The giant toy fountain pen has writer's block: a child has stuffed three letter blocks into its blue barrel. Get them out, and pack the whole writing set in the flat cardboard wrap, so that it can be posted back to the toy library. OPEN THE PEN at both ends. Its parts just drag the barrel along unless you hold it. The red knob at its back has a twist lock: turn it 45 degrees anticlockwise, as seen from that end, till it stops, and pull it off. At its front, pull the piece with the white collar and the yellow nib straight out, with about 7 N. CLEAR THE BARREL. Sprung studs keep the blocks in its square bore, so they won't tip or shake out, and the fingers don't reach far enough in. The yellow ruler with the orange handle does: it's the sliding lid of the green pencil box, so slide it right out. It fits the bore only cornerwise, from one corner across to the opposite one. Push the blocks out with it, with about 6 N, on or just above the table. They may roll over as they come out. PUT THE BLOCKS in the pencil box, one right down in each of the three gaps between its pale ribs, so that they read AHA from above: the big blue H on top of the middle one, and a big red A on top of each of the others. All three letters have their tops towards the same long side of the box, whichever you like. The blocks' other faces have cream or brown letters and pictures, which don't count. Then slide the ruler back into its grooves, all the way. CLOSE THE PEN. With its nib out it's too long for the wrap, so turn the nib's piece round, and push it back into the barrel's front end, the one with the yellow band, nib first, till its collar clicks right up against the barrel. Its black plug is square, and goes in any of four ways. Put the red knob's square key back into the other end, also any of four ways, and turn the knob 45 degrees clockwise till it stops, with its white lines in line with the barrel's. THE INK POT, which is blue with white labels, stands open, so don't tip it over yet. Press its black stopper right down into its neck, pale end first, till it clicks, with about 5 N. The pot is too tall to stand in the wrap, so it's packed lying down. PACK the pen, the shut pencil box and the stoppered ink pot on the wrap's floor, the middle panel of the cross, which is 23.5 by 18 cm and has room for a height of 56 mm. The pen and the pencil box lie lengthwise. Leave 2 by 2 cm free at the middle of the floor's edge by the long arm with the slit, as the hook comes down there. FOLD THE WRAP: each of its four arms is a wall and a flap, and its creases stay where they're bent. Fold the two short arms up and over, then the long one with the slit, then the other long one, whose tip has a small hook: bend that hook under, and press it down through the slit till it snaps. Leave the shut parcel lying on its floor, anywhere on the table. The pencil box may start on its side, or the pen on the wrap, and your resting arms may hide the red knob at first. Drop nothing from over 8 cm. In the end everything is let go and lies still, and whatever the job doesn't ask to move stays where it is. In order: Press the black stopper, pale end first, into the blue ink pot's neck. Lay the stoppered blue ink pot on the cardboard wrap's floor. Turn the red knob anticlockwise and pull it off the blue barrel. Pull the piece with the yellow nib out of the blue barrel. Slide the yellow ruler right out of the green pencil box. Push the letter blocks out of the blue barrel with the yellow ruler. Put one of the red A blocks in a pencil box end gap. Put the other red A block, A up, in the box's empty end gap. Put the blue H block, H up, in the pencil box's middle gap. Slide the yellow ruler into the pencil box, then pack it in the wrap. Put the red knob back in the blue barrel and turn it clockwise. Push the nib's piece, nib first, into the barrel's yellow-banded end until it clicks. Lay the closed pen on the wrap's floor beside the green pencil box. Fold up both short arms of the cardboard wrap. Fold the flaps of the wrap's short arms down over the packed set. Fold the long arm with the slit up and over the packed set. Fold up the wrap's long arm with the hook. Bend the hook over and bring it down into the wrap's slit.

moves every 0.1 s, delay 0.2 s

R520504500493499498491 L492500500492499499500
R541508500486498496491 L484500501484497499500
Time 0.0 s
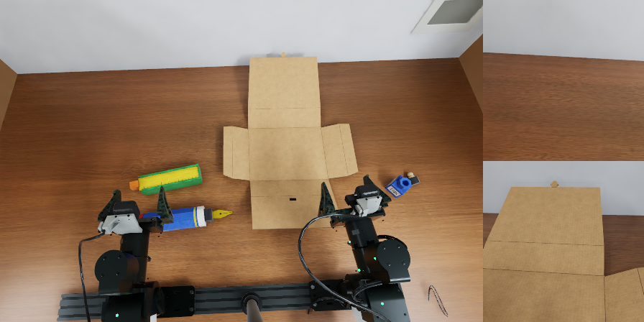C568 R558655298486504599599502514100 L439656294494508599600497507101

R552508499481493495485 L481492501482498498493
R541497498483482494489 L485476502486501499493
R537494499485477492485 L486477503486502499493
R542491502489476488489 L487479504486503500500
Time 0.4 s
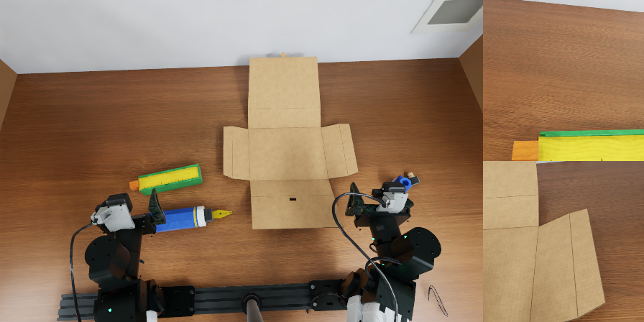C568 R581665297500534594600507498082 L431662293486535593598495517095

R553489504491479483484 L486480505486503500495
R564492505490482480489 L484480505486503501500
R570498505488484479485 L481480506486502502495
R575502504486486478489 L478479506486500503500
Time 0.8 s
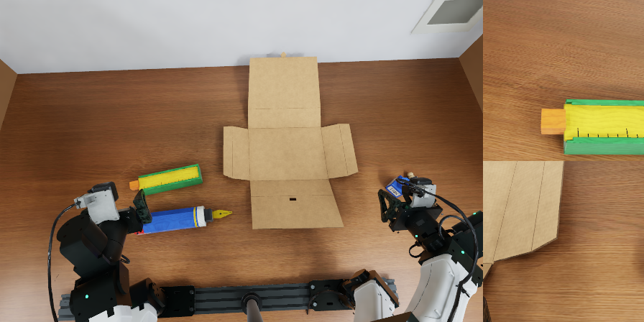C568 R596670295483557581598515510061 L425663292487558580598494520089

R575507502483488479484 L477480506486500503495
R573511500481490481489 L475481506485499503500
R562513503483491484490 L475483505486499504500
R551516507486492487495 L475484505488499505500
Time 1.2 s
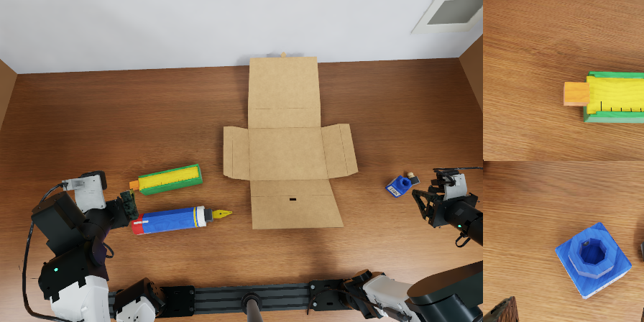C568 R618673296482573566598507519041 L419664292490577563597494522083

R528520508491495492500 L483483506496499506500
R510524508495497496500 L490485505501500505500
R504510508499498496500 L494485504503500504500
R502500506500499497500 L495485505504501504500
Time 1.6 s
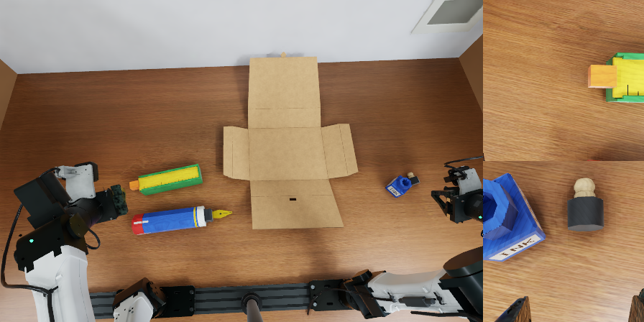C568 R629680297486582556597501523036 L415664292490585552597497523083

R502498504 L495485505504500504500
R502497504 L495485505504500504500
R502497504 L495485505504500504500
R502497504 L496485505504500503500
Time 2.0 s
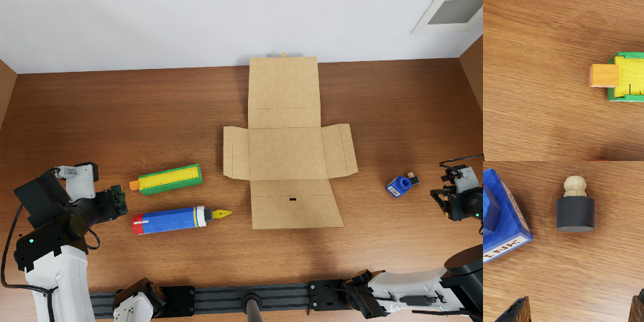C568 R629681298487582555597500524036 L415664292490585552597498523083

R502497504 L496485505504500503500
R502497505 L496485505504500503500
R502497504 L496485505504500503500
R502497504 L496485505504500503500
R502497504 L496486505504500503500
R502497504 L497489503503500503500
R502497504 L498493501
R502497504 L498494501
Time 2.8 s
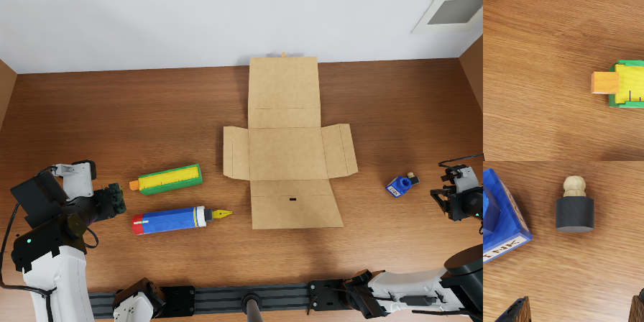C568 R629681298487582555597500524036 L415662293488583554597499523083

R502497504 L498495501
R502497504 L498495501
R502497503 L498495501
R502497502 L498495501
R502497502 L498495501
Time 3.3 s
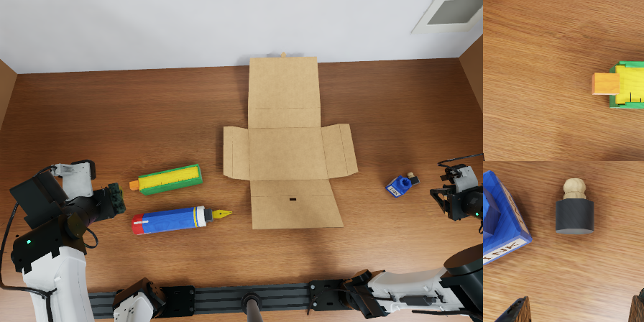C568 R629681298487582555597499525036 L415662293488583554597499523083

R502497502 L498495501
R502497502 L498495501
R502497502 L498496501
R502497502 L499497501
R502497502
R502497501
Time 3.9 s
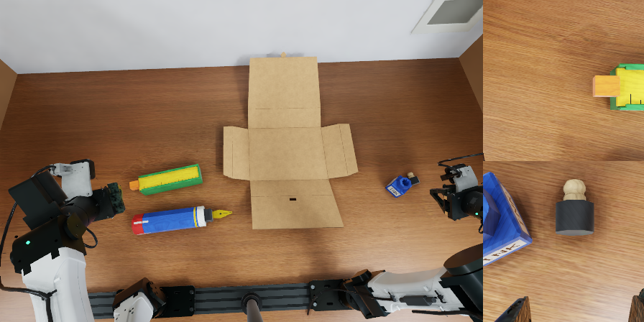C568 R629681298487582555597499525036 L414661293487583555597500523083

R502497501
R502498501
R502498501
R497511507500500500500
R492523513500499501500
R487526509498500503500
R481539506495501507500
R483541506495501507500
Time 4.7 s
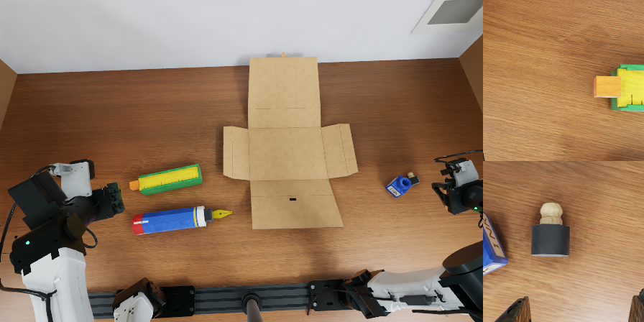C568 R630682304490581558596493526036 L414661293487583555597500523083

R484536504495501507500
R484534501495502507500
R487530501496502505500
R487527498496501506500
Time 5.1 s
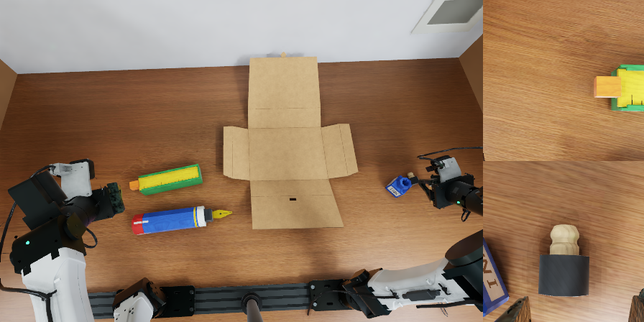C568 R628689308489581558596494526036 L414661293487582555597500523083

R487526496495501506500
R489525496496501505500
R489522496496501505500
R487522495496501505500
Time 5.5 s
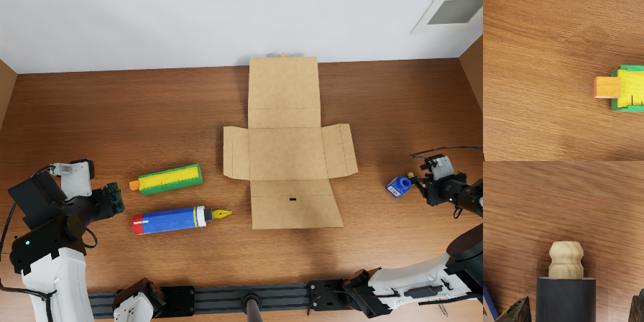C568 R628693311489581558596494526036 L414661293487582555597500523083

R488522495496501505500
R488522495496500505500
R491518494496500505500
R495512494497501504500
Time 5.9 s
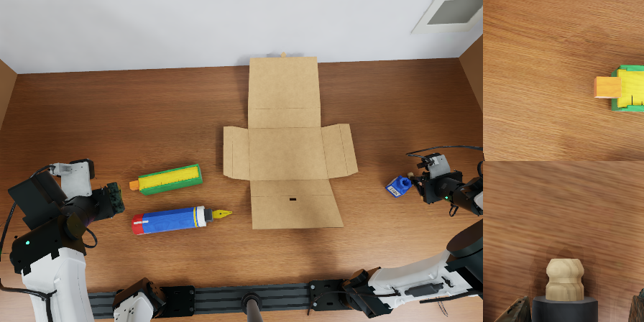C568 R627695312489581558597495525036 L414661293487582555597500523083

R496510494498501503500
R496510494498501503500
R496510494498500503500
R496510494498500503500
R496510494498500503500
R496510494498500503500
R496510494498500503500
R496510494498500503500
R496508495498500502500
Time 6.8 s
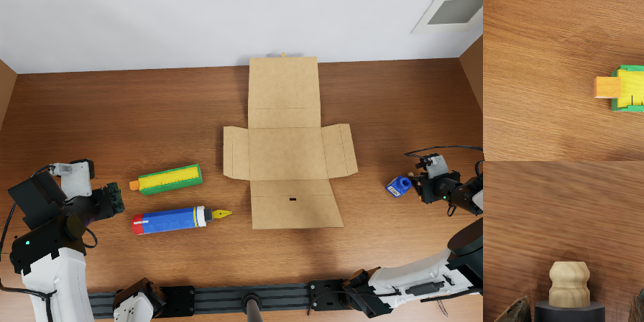C568 R627696312488581558597496525036 L414661293487582555597500523083

R496506496
R496504496
R496504496
R496504496
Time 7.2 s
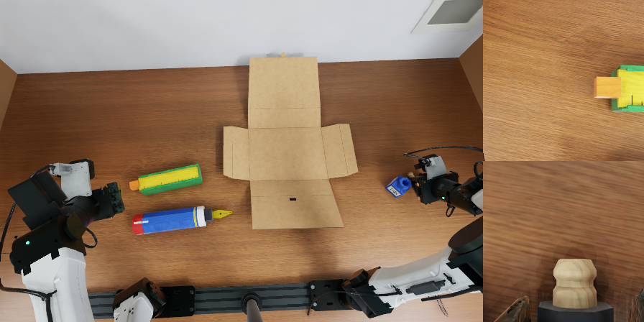C568 R626698312487581557597498525036 L414661293487582555597500523083

R496504496
R497504496
R497504496
R497504496
R497504497
R496504497
R497504497
R497504496
R497503497
R497503497
R497503497
R497503497
R497503497
R497503496
R498502497
R499501498
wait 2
R499501499500500500492
R500500500500500500492
R500500500500500500484
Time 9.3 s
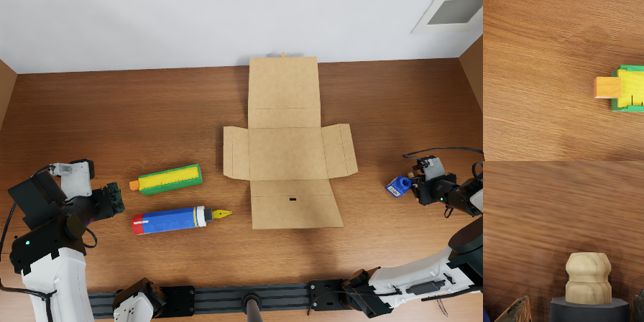C568 R625699311487582556597499525032 L414661293487582555597500523083

R501499500500500500484
R501499500500500500484
R501499500500500500492
R501499500500500500492
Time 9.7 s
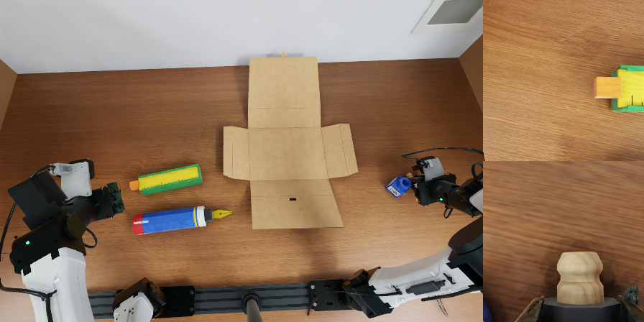C568 R625699311486582556597499525025 L414661293487582555597500523083

R506474504502500497492
R512448506504501495490
R513426508505501493490
R518410512508500490490
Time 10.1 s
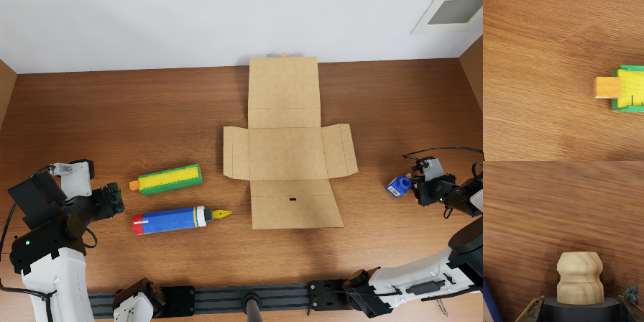C568 R623697309482583553597504525025 L414660293487582555597500523083

R510422510506503490490
R502440507503507491490
R496467501495515495490
R494484499489522497490
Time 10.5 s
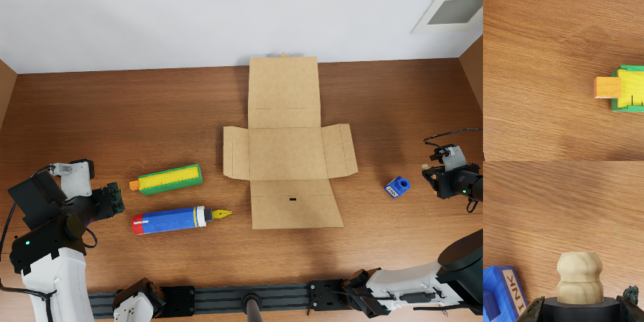C568 R624676310488582556597498523025 L414660293487582555597500523083

R501485501488528498490
R507481501488531497490
R509485500486533498490
R511487502486534498490
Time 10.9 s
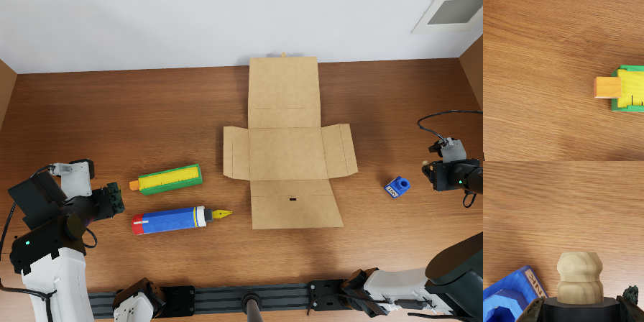C568 R621675310497589545600501504025 L414660293487582555597500523082

R511488502486534499490
R510491501486535501490
R509492502487535501490
R509490503488535501490
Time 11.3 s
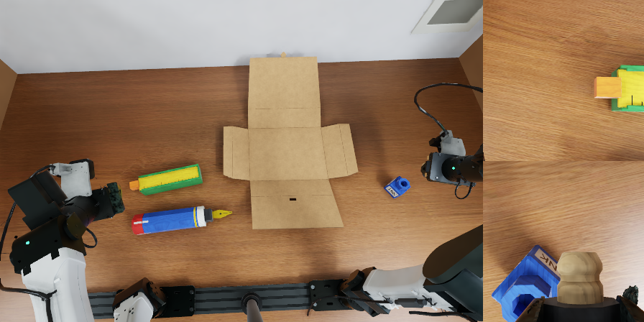C568 R620673309505596526597502475025 L414660293487582555597500523082

R508490503488534502490
R507490504489534503490
R507491504490534504490
R507492504492535506490
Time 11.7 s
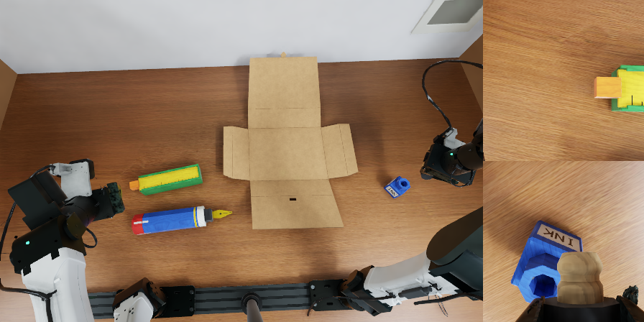C568 R619672307502600507584502446025 L414660293487582555597500523082

R505493504493535507490
R503493504493534508490
R502493504494534510490
R503494505496534511490
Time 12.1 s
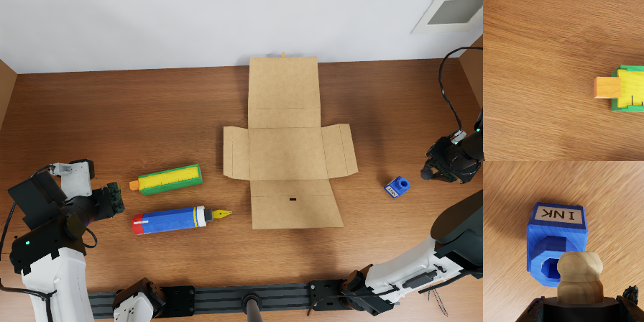C568 R618672307492599493563500422025 L414660293487582555597500523082

R502495505497534512490
R500495506498533513490
R499494507499533513490
R499494507500532514490
